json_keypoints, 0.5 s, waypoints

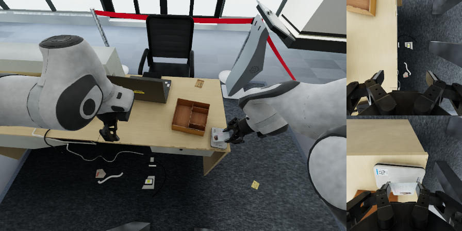R 532 -258 68, -2 46 -89, -100 0 2, 50. L 423 221 284, 1 0 -100, -100 0 -1, 85. Camera 188 1 744, 55 4 -83, 8 -100 0
{"right": {"points": [534.2, -314.1, 174.3, 567.2, -258.4, 67.3, 497.0, -258.4, 68.7]}, "left": {"points": [422.3, 220.4, 404.1, 370.6, 220.6, 283.8, 475.4, 221.1, 284.4]}}

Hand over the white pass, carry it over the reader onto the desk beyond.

{"right": {"points": [540.5, -316.2, 166.4, 560.6, -261.6, 59.5, 519.7, -261.8, 59.5]}, "left": {"points": [422.3, 219.9, 404.1, 370.6, 220.2, 283.8, 475.4, 220.6, 284.4]}}
